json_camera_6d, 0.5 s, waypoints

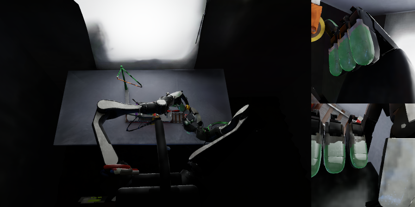R 223 38 1170, 23 -88 41, 39 -30 -87, 15, tips 31 86 67, 35 47 73, 15 70 -3, 30 67 -19, 44 66 -31. L 195 26 1162, 74 54 40, 12 -69 71, 53, tips 4 -114 87, 5 -37 91, 16 -80 19, 36 -79 13, 54 -79 7. Camera 1203, 2 -46 -89
{"right": {"position": [0.223, 0.038, 1.170], "rotation": [-0.893, -0.357, -0.274, 0.388, -0.300, -0.872], "gripper": 0.015, "thumb": [0.031, 0.086, 0.067], "index": [0.035, 0.047, 0.073], "middle": [0.015, 0.070, -0.003], "ring": [0.030, 0.067, -0.019], "little": [0.044, 0.066, -0.031]}, "left": {"position": [0.195, 0.026, 1.162], "rotation": [-0.657, 0.482, 0.580, 0.122, -0.691, 0.713], "gripper": 0.053, "thumb": [0.004, -0.114, 0.087], "index": [0.005, -0.037, 0.091], "middle": [0.016, -0.080, 0.019], "ring": [0.036, -0.079, 0.013], "little": [0.054, -0.079, 0.007]}}

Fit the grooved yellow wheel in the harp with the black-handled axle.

{"right": {"position": [0.223, 0.038, 1.170], "rotation": [-0.891, -0.363, -0.273, 0.388, -0.295, -0.873], "gripper": 0.000, "thumb": [0.031, 0.086, 0.067], "index": [0.035, 0.047, 0.073], "middle": [0.015, 0.070, -0.003], "ring": [0.030, 0.067, -0.019], "little": [0.044, 0.066, -0.031]}, "left": {"position": [0.108, 0.019, 1.126], "rotation": [-0.652, 0.483, 0.584, 0.120, -0.695, 0.709], "gripper": 0.067, "thumb": [0.004, -0.117, 0.087], "index": [0.005, -0.035, 0.091], "middle": [0.016, -0.080, 0.019], "ring": [0.036, -0.079, 0.013], "little": [0.054, -0.079, 0.007]}}
